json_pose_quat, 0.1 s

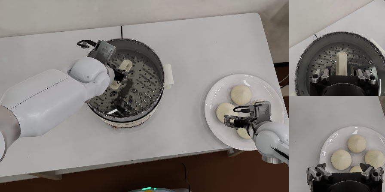R 443 -335 153, 46 0 -89, 1 -100 0, 90. L 598 66 271, 38 -26 -89, -56 -83 0, 50. Camera 188 18 1241, 31 -2 -95, -8 -100 0
{"right": {"position": [0.443, -0.335, 0.153], "rotation": [0.000, -0.972, -0.005, -0.235], "gripper": 0.090}, "left": {"position": [0.598, 0.066, 0.271], "rotation": [0.070, 0.929, -0.284, 0.225], "gripper": 0.050}}

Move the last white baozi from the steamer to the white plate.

{"right": {"rotation": [0.000, -0.972, -0.006, -0.234]}, "left": {"position": [0.592, 0.070, 0.292], "gripper": 0.090}}
